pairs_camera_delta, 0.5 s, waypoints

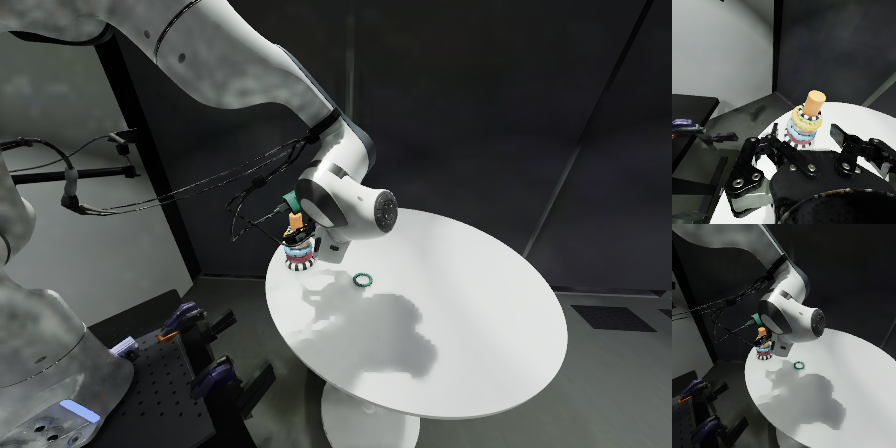R -101 19 656, -54 11 83, 72 -44 53, 88. Camera 513, -2 -87 -49

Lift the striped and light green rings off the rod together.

position x=+20 y=+18 z=+12 rotation rx=+0.0 ry=+4.6 rz=+10.1
